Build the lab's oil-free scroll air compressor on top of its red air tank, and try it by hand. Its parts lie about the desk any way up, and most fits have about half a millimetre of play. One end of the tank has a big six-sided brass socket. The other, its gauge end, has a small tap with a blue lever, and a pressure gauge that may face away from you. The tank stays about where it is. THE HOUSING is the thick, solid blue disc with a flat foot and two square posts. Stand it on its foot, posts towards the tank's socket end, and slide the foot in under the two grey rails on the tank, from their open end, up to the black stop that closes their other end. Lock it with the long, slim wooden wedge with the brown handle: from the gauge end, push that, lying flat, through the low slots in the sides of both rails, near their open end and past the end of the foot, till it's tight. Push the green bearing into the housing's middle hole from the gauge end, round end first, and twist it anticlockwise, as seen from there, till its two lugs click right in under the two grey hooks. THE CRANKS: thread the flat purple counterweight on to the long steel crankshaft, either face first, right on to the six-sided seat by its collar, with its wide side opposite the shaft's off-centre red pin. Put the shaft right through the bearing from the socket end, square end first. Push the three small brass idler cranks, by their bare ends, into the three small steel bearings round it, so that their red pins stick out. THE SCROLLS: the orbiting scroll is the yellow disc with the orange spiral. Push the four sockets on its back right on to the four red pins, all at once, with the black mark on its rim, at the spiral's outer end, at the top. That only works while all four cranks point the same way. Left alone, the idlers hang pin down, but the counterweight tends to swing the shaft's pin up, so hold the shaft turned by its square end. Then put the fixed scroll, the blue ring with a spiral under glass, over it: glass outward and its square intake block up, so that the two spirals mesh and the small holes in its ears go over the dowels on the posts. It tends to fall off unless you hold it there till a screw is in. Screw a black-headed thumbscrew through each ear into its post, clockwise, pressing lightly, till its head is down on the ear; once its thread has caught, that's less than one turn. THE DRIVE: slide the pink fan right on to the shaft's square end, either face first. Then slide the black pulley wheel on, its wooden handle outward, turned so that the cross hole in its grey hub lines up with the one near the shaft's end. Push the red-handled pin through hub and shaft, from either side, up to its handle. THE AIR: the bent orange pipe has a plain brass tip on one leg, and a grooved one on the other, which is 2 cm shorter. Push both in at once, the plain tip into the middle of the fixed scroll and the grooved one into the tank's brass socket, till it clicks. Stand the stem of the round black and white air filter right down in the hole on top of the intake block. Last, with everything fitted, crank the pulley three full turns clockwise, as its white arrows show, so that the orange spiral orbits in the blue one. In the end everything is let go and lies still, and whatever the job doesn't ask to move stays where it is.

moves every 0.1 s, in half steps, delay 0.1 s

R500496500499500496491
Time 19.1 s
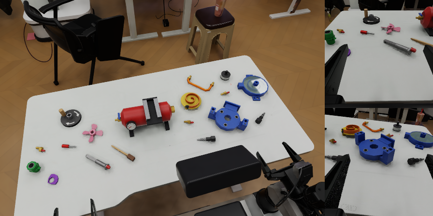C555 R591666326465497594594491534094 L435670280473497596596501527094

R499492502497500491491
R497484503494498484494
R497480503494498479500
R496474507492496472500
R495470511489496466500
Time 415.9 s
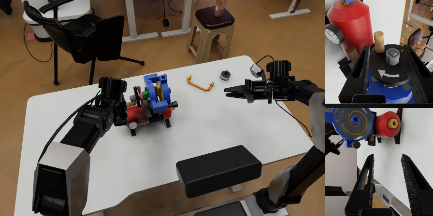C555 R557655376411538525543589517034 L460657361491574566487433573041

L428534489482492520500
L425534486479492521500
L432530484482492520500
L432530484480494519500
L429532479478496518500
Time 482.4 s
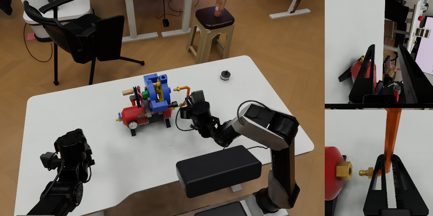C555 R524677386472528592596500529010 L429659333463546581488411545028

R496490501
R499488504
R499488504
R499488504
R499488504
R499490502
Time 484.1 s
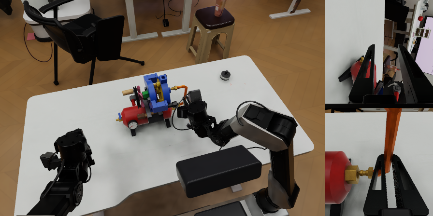C555 R522675386473527592596501528010 L429659333463546581488411545028

R500508500
R500508500
R500508500
R500506500
R500504500
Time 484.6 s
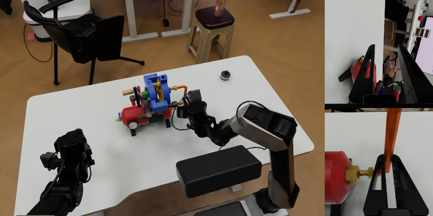C555 R522676386473527592596501528010 L429659333463546581488411545028

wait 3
R498500499
R496502499501498498492
R495502496
R492500498
R488498497
R485498495
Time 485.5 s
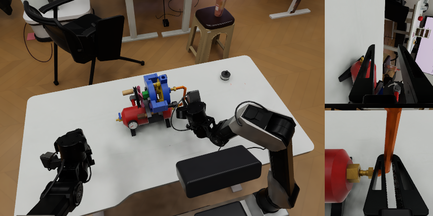C555 R521676385473528592596500528010 L429659333463546581488411545028

R485498494
R481500492
R476500491499494502492
R476500491499494502492
R474500488499492502492
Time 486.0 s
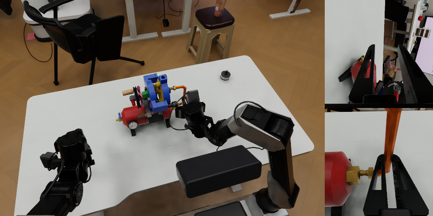C555 R521676386477528593597500524010 L429659333463546581488411545028

R472500488499490502492
R500500500500500500492
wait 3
R500500500
R504500501
R504500501
hold
hold
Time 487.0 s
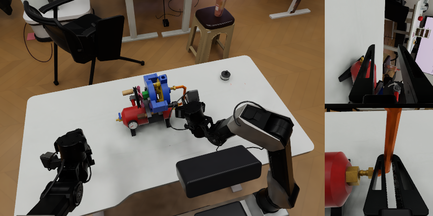C555 R521677386477528593597500524010 L429659333463546581488411545028

hold
hold
R502500501
R501500498500492500492
R501498496499486502492
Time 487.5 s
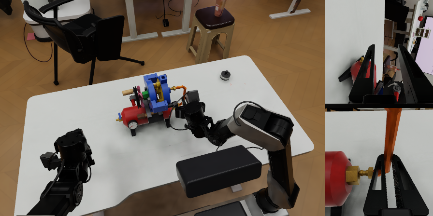C555 R521677386475528593596500526010 L429659333463546581488411545028

R503498497499490502492
R502496499
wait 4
R504498501
R506500502
R504498501
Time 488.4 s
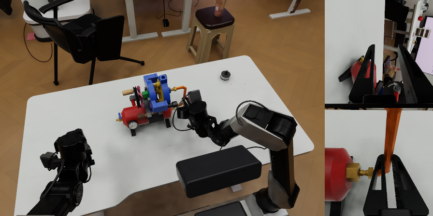C555 R521676385470528591595501531010 L429659333463546581488411545028

R502496501502502499492
hold
hold
hold
hold
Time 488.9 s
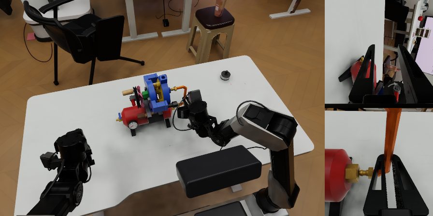C555 R522676386471527592595500530010 L429659333463546581488411545028

R500502500
R500504500
R500504500
R498504499
R498504499
R498504499
R496502499
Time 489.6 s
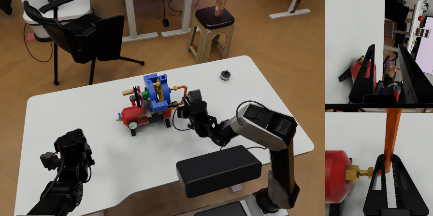C555 R522676386471527592595500530010 L429659333463546581488411545028

R496502499
R496502499
R496500499
R496500499
R496498499
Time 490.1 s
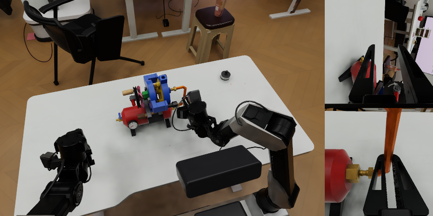C555 R521676385471527592595500530010 L429659333463546581488411545028

R496500499
R496500499
R494500498
R492500498
R488500497
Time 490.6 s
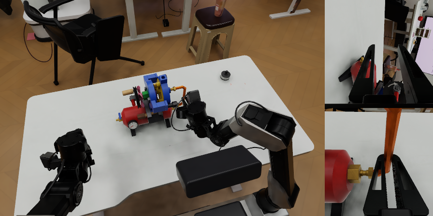C555 R521676385472527592596500529010 L429659333463546581488411545028

R487500496
R482500497499498502492
R480500496
R500500500500500500492
hold
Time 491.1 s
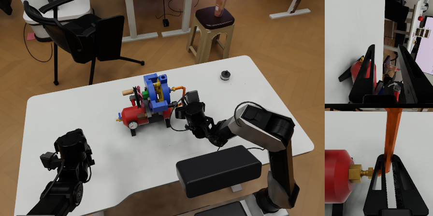C555 R520676385474527593596499527010 L429659333463546581488411545028

hold
hold
hold
hold
hold
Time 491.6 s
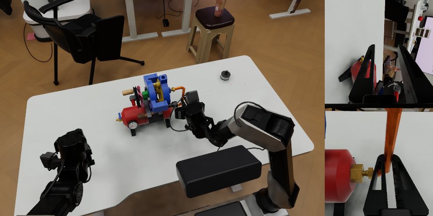C555 R520676385473527592596499528010 L429659333463546581488411545028

R496500499
R492500498
R490500499
R486500498500496500492
R484500497499498502492
R487502496498504506492
R491500495499506502492
R491498495501506496492
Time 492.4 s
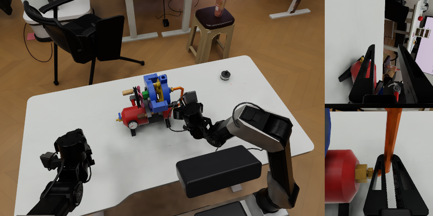C555 R518676384474527593596500527010 L429659333463546581488411545028

R494498498502500494492
R494498500502494494492
R495498503501494498492
R496500501499496504492
R494500500
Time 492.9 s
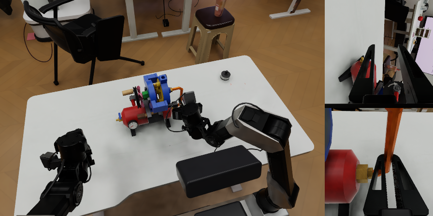C555 R518676384475527593596498527010 L429659333463546581488411545028

R494500498
R496500499
R496500499
R496500499
R494500498
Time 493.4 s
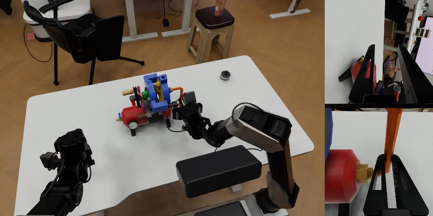C555 R518676384474527593596499527010 L429659333463546581488411545028

R496500499
R496500499
R496500499500500500514
R498500499
R496500499
R502502501501502498491
R498504499499502498490
R496504499499502498493
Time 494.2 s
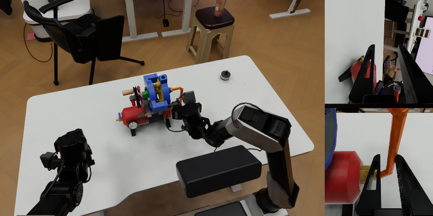C555 R517675384474526593596500527016 L429659333463546581488411545028

R489504495
R485504494
R484504491
R480504490
R479504487
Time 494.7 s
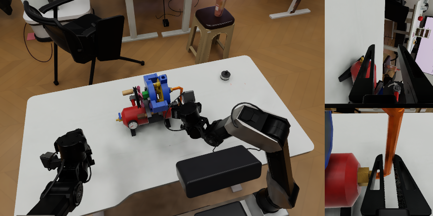C555 R517675385477527594597499524013 L429659333463546581488411545028

R477504487498494499500
R473504486498492499500
R471504485500492500500
R471504485499490502500
R471504485498490501500
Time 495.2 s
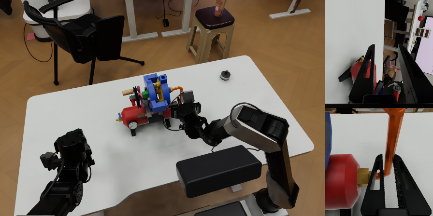C555 R517675385479527594598498522013 L429659333463546581488411545028

R471504485498490501500
R472504483498490501500
R472504483499488502500
R472504483498488501500
R472504483498488501500
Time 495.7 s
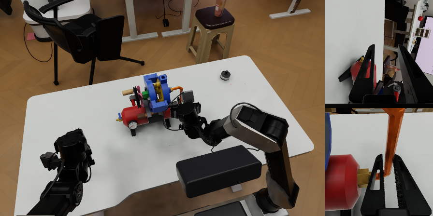C555 R517675385479526594598499522013 L429659333463546581488411545028

R472504483498488501500
R477504487498490501500
R482504490498494499500
R487502494
R493502496500496500500
R496502499499500502500
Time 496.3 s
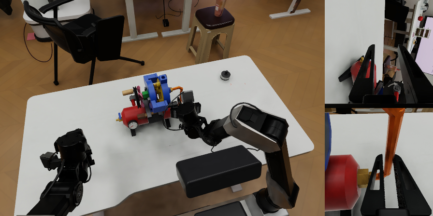C555 R517675385480527594598498522013 L429659333463546581488411545028

R492502498
R490502497
R487502494
R485502494
R481502492
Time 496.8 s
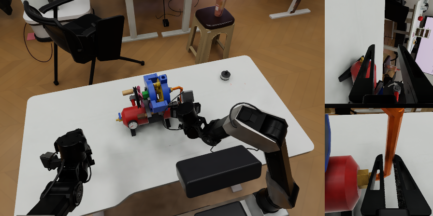C555 R517675385481526595598499520013 L429659333463546581488411545028

R479502492
R478502491500494500500
R476502491500492500500
R472502490499492502500
R470502489499492502500
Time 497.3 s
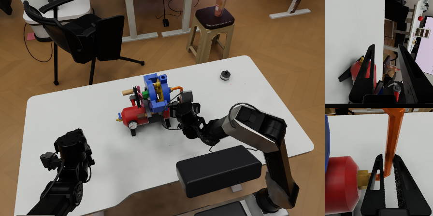C555 R517675386483526595598498518013 L429659333463546581488411545028

R467502486498490501500
R465500485498490501500
R465500485499490502500
R467500486499488504500
R467500486499488504500
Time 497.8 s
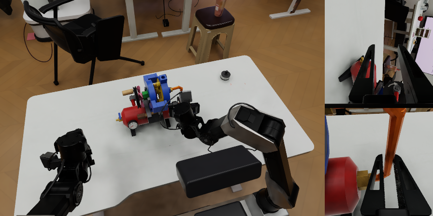C555 R517675386485526595599497516013 L429659333463546581488411545028

R467500486499488504500
R467502486499486504500
R467500486499486504500
R467500486499488504500
R467500484499488504500
R472500488499490504516
R478500489499492502516
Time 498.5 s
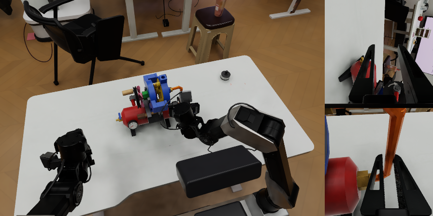C555 R516675386484526595598498517020 L429659333463546581488411545028

R489502495500496500509
R502500499500500500500
R508500502501504498500
R510500503
R508502502
R508502502
R506500502
R506500502
R506500502
R508502502
R506502502
hold
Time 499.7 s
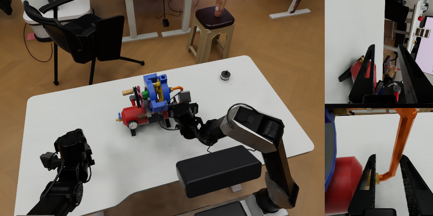C555 R515675385483526595598498518029 L429659333463546581488411545028

hold
R503498488 L507492511504502501537
R504494478 L513486520505506504537
R505490462 L525474537508510509524
R505484449 L534466548511512512505
R517488457497500497500 L544462555513514512500
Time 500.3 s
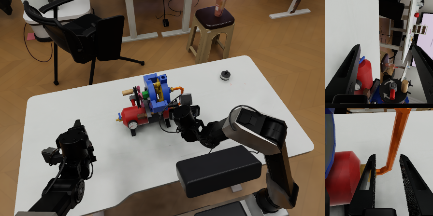C555 R517675381485526595599497516029 L432655337464541584493409541064

R528490469496502493500 L547462554513516512500
R535490479496504493500 L547464552511514512500
R542494492492506491500 L550466550514512510500
R549496502491508489500 L554464549514514510500
R553496510491508489500 L555468548512514510500
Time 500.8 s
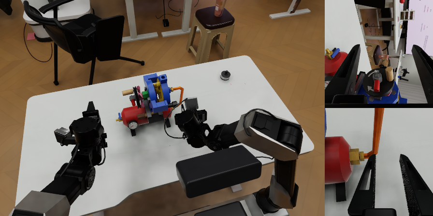C555 R526673375490532594599490514029 L443645351471526592508405529064

R555498525490510491500 L556466544514512510500
R555504533488512490500 L560468543514512510500
R553504539490514493500 L561470541514512508500
R550500542490514497500 L561470539514512508500
R550500544490516499500 L564470536514510508500
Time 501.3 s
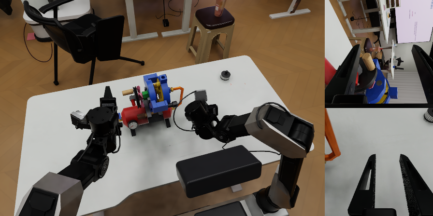C555 R538675382502541591598483506029 L456636360478513597518403517064

R547502545490516499500 L567472535515510506500
R545502547492516500500 L570474531515510506500
R544506549491518502500 L571474529515510506500
R544508549493518504500 L572476525515510506500
R541508552494518505500 L573476522515510506500
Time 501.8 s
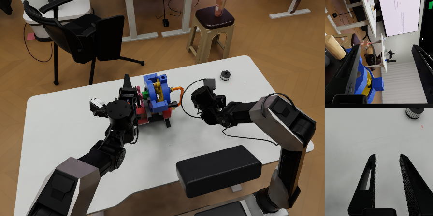C555 R548675391513547587598483494029 L470629367485500599524403504064

R541508552496520507500 L577478521515510505500
R539510551496520507500 L576478518515510505500
R538510553496518507500 L577482515515508505500
R536512555498518508500 L578482511516508503500
R536512555500518508500 L579484509514508502500
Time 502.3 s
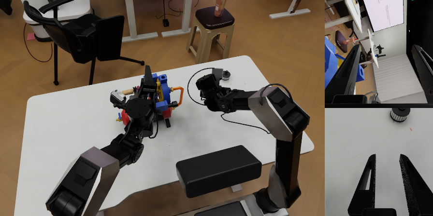C555 R558677403524551583597488480029 L487623371492486599528405489064

R534514554502518507500 L580486505514508502500
R535514556502518507500 L581486501516508501500
R534516554502518507500 L582488499516508501500
R533516551504518507500 L580492497515508500500
R529518550504516507500 L579492494515508498500
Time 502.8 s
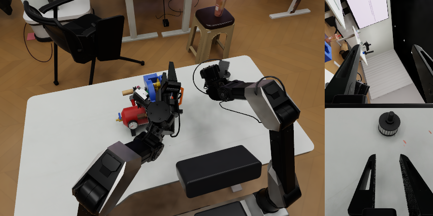C555 R566680416533551579594494465029 L505618372497473596528408474064

R526518545503512505500 L575492493515506498500
R520512531501508504500 L552496495509504498500
R515512525501506502500 L542498498507504498500
R513512525503506503500 L537494501509504498500
R513514525503506503500 L535492500509502498500
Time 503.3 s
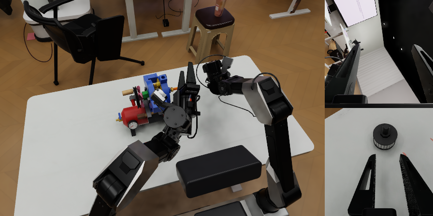C555 R571683424538551578590498457029 L518615371501462593525410463064

R514512523501504502500 L535502500506502500500
R509504519501504502500 L527502500
R506504516 L515498506
R504506514 L507496511
R509510513 L504496514
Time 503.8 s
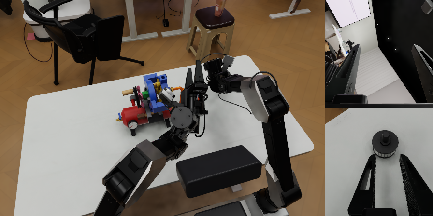C555 R572685428539550577589499455029 L523614371501459591524412460064

R509508513 L504500516
R508508515 L501500517
R503504511 L500500513
R502502507 L500502506
R501500504 L501504502
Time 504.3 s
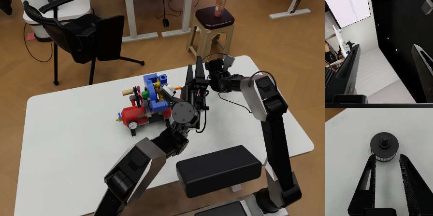C555 R574687430540551577589499455029 L524613373501459591525412460064

L501506502
L501506502
L501506502
L501506502
L501504502
hold
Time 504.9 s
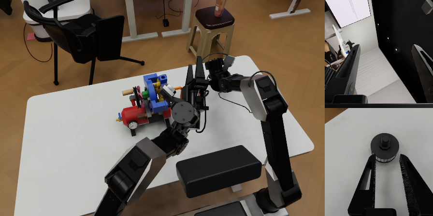C555 R574687430539551577589500455029 L524613374501459591524412460064

hold
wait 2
R506508514502498501500
R512516524
R517520526
R515518521501500498500
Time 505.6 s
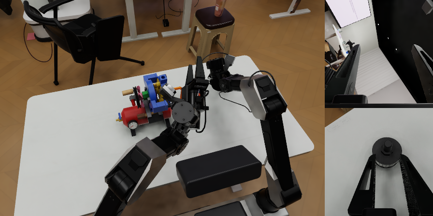C555 R576689434538550577590500456029 L524614374501459591524412460064

R508508515
R505508512
R505508512
R507508512502498501500
R507508512
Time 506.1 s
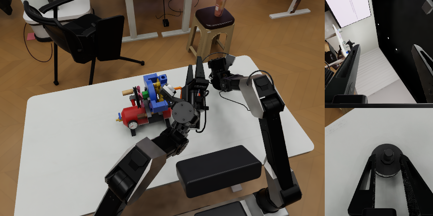C555 R577691437538549578590500456029 L524614374501459591525412460064

R507508511
R505508506
R501504502
hold
hold
